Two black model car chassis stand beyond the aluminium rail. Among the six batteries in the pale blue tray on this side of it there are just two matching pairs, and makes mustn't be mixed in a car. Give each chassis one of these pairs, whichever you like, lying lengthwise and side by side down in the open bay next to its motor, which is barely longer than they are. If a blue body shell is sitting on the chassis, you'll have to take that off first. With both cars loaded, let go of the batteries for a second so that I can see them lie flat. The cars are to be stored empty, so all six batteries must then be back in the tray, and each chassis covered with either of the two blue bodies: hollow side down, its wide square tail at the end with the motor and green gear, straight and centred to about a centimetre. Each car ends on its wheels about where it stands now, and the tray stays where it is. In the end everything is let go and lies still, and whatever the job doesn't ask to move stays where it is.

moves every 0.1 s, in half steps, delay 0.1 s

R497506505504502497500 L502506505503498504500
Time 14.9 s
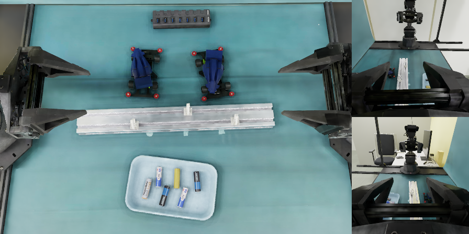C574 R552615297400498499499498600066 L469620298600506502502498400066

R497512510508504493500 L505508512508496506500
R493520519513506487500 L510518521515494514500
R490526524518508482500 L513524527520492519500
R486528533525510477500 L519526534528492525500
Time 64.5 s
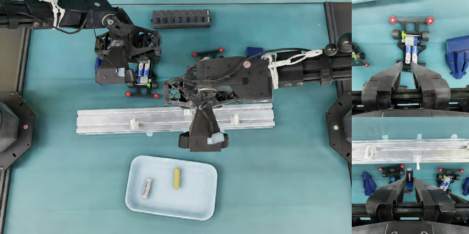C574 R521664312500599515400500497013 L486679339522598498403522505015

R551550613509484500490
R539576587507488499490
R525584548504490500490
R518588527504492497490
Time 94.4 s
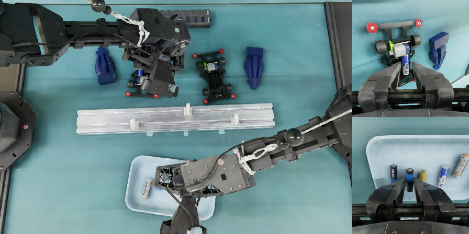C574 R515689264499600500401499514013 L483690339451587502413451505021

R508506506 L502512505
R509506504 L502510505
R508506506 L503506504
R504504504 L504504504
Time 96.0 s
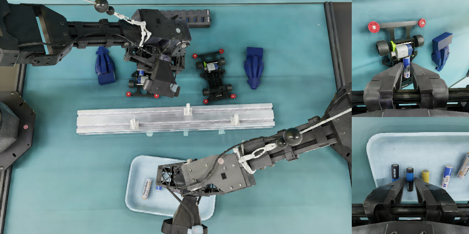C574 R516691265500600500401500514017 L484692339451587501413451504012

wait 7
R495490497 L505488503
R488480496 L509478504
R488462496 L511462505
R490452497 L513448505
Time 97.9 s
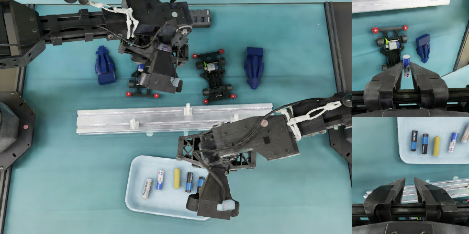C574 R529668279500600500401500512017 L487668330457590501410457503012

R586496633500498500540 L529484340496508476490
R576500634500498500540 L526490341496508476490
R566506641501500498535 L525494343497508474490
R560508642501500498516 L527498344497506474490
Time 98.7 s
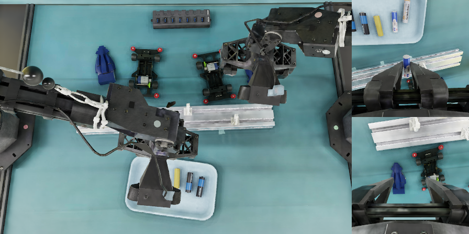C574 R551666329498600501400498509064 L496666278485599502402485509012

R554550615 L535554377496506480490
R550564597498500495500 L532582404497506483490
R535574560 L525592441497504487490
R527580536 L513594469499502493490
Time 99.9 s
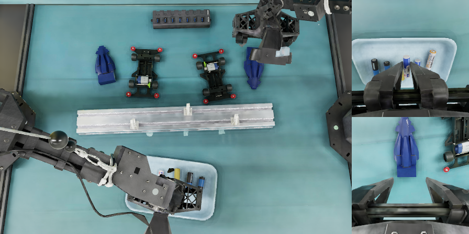C574 R560682354499600502400499508064 L503685256500600500401500513012

R510512494 L497510492
R506508496 L500506496
R504504497 L502502496
hold
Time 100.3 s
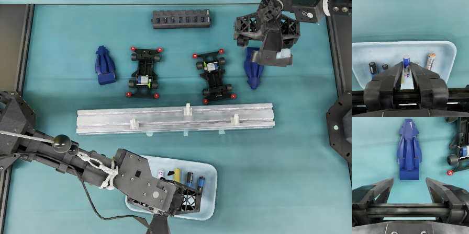C574 R561684353500600500400500508064 L502687255499600500401499513012

L504496497
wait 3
L504498500
hold
hold
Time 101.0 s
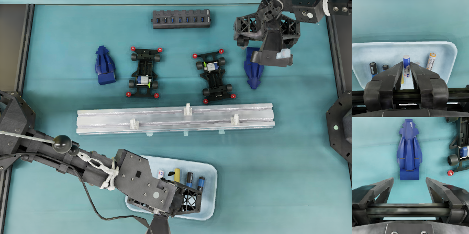C574 R561684353500600500400500508064 L502687255499600500401499513012

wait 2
R500512500 L500508500
R498520499 L500516500
R501526498500498500500 L500522500
R501526498 L497524501
R500524500 L495520502
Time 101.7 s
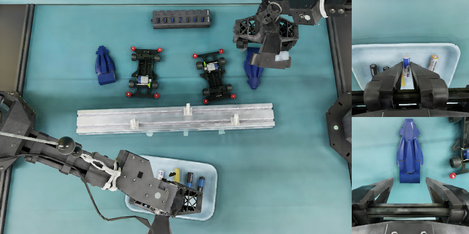C574 R562687353500600500400500507064 L503689255500600500401500513012

R498524499 L495516502
R499516502 L492514503
R500512500 L490512502
R498506499 L492508503
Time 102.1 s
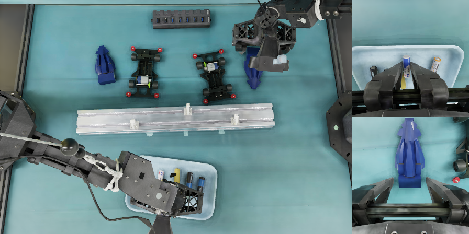C574 R562691353500600500400500507064 L503690254500600500401500513012

R501504498 L492506503
L489508504
L490506502
L492506503
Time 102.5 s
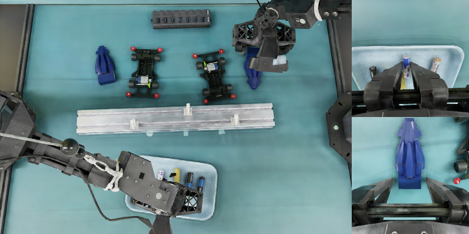C574 R562691353500600500400500507064 L503691255500600500401500513012

L495504502
R498500499500500500463 L497500501500498500514
R500500500500500500463 L500500500500500500506
R500500500500500500476
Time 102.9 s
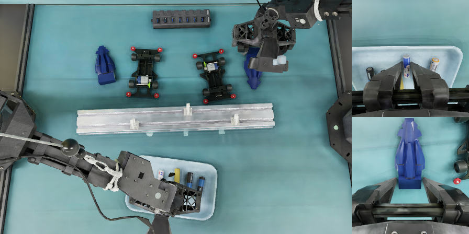C574 R562691352500600500400500507050 L502692255499600500401499513017

R500500500500500500481
R500500500500500500481
R500500500500500500481
hold
R495490502 L505490498
R492480507 L511480496
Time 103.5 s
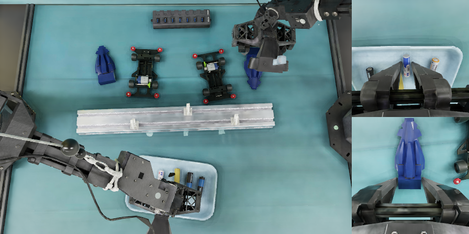C574 R562691352500600500400500507048 L502692255499600500401499513018

R489462508 L513460493
R486444511 L514446494
R463428502504494504490 L508426502499498497500
R444424492504490504490 L505404507498496495500
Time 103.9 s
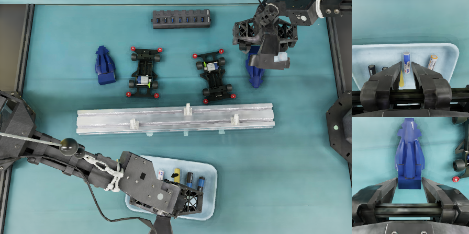C574 R562687352502600498400503507048 L502688255497600501401496513018

R406418473504480504490 L489394539497492492500
R383412461504474504490 L474396570497490492500
R373422454504472504490 L452422613498486495500
R374440452503472504490 L437448638499484497500
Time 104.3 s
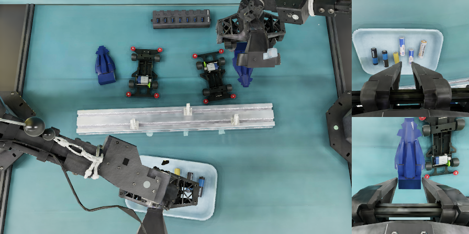C574 R547675347502600500400502495048 L499673261499600500401499510018

R407490467503478504490 L428470647498482499500
R439534483503484504490 L426478646499480497500
R469546495503492504490 L424486643500480500540
R479534505 L424488643500480500540
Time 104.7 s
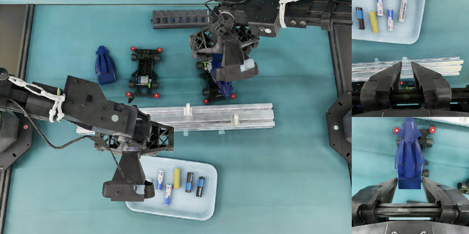C574 R534676341502600500402502482048 L487667285499600500400499500024

R488516501 L423494645500482500535
R492506498 L421498644501482498515
R496498498 L422508642500482500505
R496496498 L421518639500482500500
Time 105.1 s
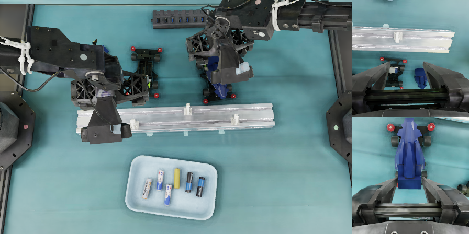C574 R533680341501600501402501482048 L474666310500600499400500490065

R495496497 L433544621500484500500
R496496498 L441566600499486502500
R496498498 L461580563499490502500
R498496499 L474588534498494504500
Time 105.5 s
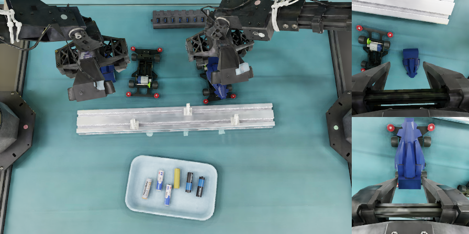C574 R532680341501600501402501481048 L463673330501600500402501482065

R498496499 L486574515
R497496501 L490558506
R497496501 L491536504
L490524502
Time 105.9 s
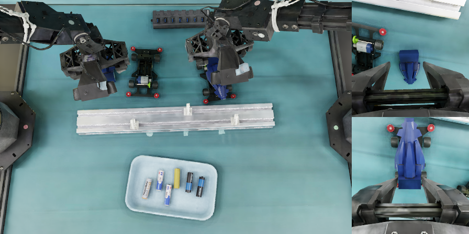C574 R532680341501600501402501481048 L462683332501600500402501481065

R497496501 L490516502
L490512502
L488512501
L488512501
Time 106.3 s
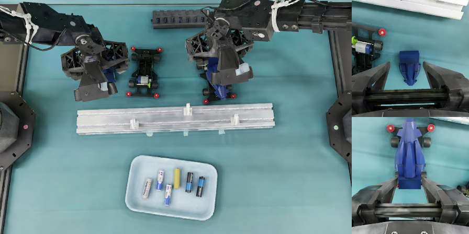C574 R532680341501600501402501481048 L462684332501600500402501481065

L492508503
L496504500
L498504499
hold
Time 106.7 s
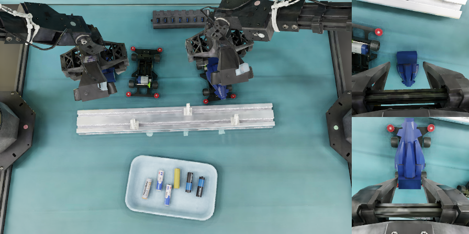C574 R532680341501600501402501481048 L461685333500600499402500480065

hold
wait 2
R495500515 L498510504500498500500
R494502530 L502518505
R498508530 L501524507500496500500
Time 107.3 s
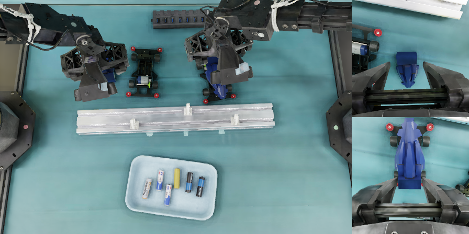C574 R531679342500600501402500480048 L461686333500600499402499480065

R506514528 L500526504
R506522519 L498524504
R505528512 L499522502
R503530508 L499516502
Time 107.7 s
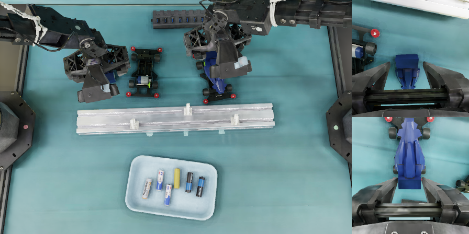C574 R531680345499600502402500480048 L461690333500600499402499479065

R501530507 L499510502
R503530508 L500506500
R503528508
R504524509
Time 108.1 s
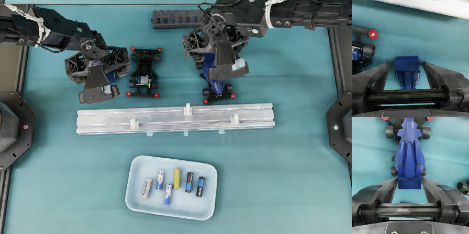C574 R530683345499600502402499480048 L461692333500600499402499479065

R504520506
R505516507
R506514505
R506512505
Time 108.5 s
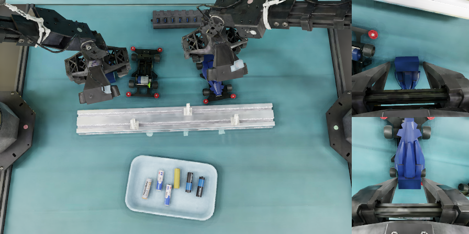C574 R530684345499600502402500480048 L461692333500600499402499479065

R508512506
R504510504
R504506502
hold
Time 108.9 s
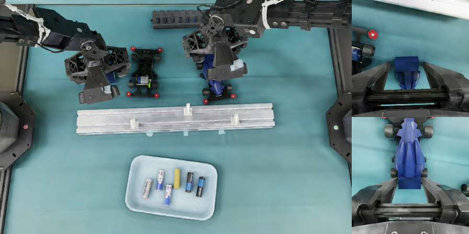C574 R530685346500600501402500481048 L461692333500600499402499479065

hold
R502500501498500499514 L500498500500500500463
R500500500500500500511 L500498500500500500463
R500500500500500500508 L500500500500500500476
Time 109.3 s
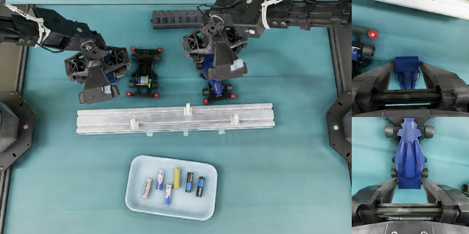C574 R531686346501600501402501481053 L461692333500600499402499479051

L500500500500500500480
L500500500500500500480
L502498501500500500480
R495488502500500500507 L505490503
R491480504500500500507 L509480504
R491464504500500500505 L513460509
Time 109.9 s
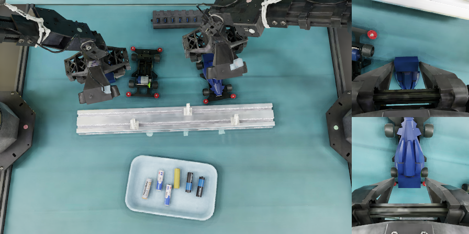C574 R530685346500600501402501481061 L460692333499600499402498479049

R492452503 L518444509
R503436486 L535438502503506495490
R508418471 L549440496503510495490
R509408460 L578440483503522495490
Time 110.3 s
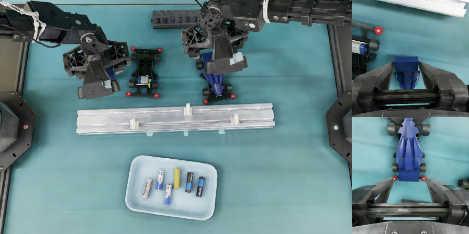C574 R530678346502600500402502481064 L462685334498600498402497479049

R510414454 L598436473503530495490
R509444464 L605442470502532496490
R509466473 L601452468501532498490
R507484486 L578488479501524498490
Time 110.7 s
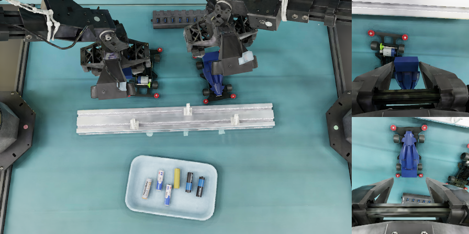C574 R531666340501600501402501481064 L476676330499600499400499493049

R505490489 L557518484501518498490
R504496491 L533528492501510498490
R504496491 L524522496500506496490
R506496492 L517508497500506496490
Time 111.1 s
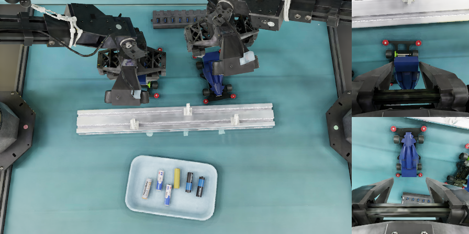C574 R531665340500600501402500481064 L483679327497600499400497501049

R504496491 L513500496502504496490
R506498492 L511496496
R503498495 L511496496
L509496496
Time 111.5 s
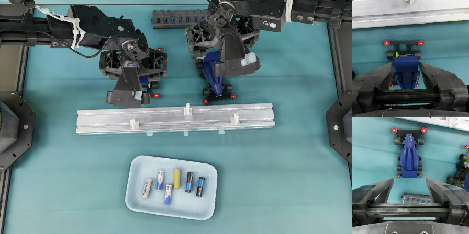C574 R532665339500600501402501481064 L484681328498600499400498503049

L509496496
L510494498
L508496497
L504496500
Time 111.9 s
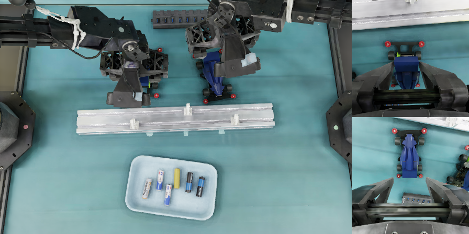C574 R532665339500600501402501481064 L485681327499600499400499503049

L504496500
L502498501
hold
hold
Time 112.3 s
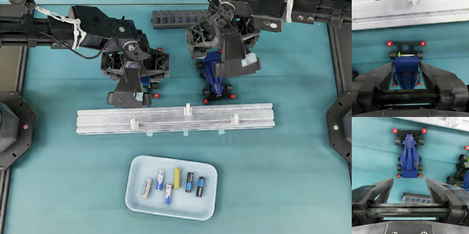C574 R532665339500600501402501481064 L485680327499600500400499503049

hold
L499508497498502499490
L499518497500504500490
L499524497
L495528497
L491528496
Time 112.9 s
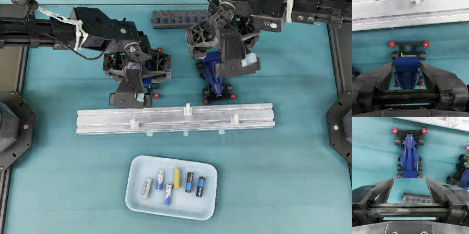C574 R532665339500600501402501481064 L487682327501600500400501504049

L490526497
L488522496
L488520496
L490516497
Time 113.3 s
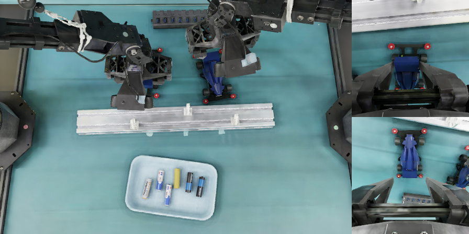C574 R532665339500600501402501481064 L487684327501600500400501504049

L492512498
L492510498
L492508498
L493506496
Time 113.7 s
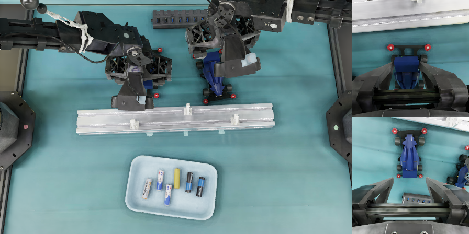C574 R532665339500600501402501481064 L487685327500600500400500505049

L492506498
L493506496
L494504499
L494504499
L494504499
L496502500500500500514
L498500499500500500510
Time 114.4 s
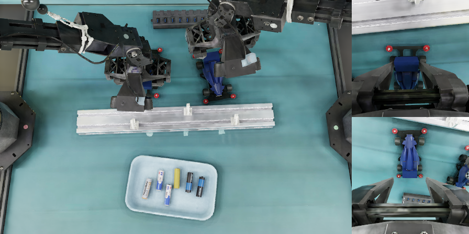C574 R532665339500600501402501481064 L486686327500600500400500505049

L502498501500500500508
hold
hold
hold
